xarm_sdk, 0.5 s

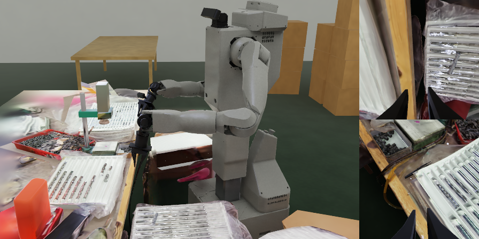R 490 -248 118, 63 45 -63, 61 -79 4, 13. L 638 316 82, 22 9 -97, -93 32 -18, 22. Camera 950 1770 840, -31 -89 -34, -94 33 0
right.set_servo_cartesian([490.3, -247.6, 117.6, 176.1, -51.1, 40.6])
right.set_gripper_position(122)
left.set_servo_cartesian([638.4, 316.3, 81.6, -169.6, 8.6, -107.5])
left.set_gripper_position(209)

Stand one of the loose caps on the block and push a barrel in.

right.set_servo_cartesian([538.3, -265.3, 120.5, 182.5, -40.3, 60.5])
right.set_gripper_position(138)
left.set_servo_cartesian([745.8, 178.5, 89.8, -172.5, 13.1, -109.3])
left.set_gripper_position(205)
